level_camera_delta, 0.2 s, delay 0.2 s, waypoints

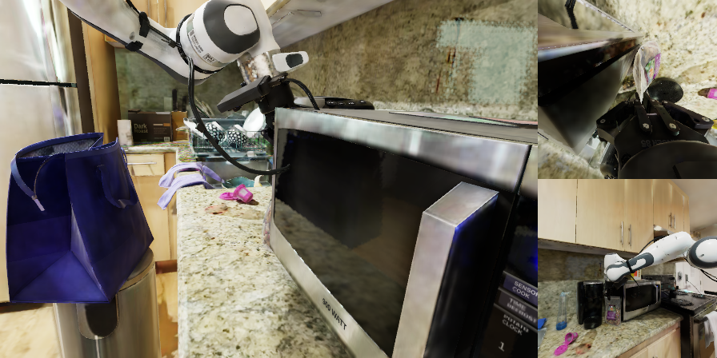R 69 125 612, 42 91 -2, -66 32 68, 15. Camera 307, 1 27 96, 100 -4 0

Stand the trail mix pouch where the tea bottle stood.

R380480540509495515485
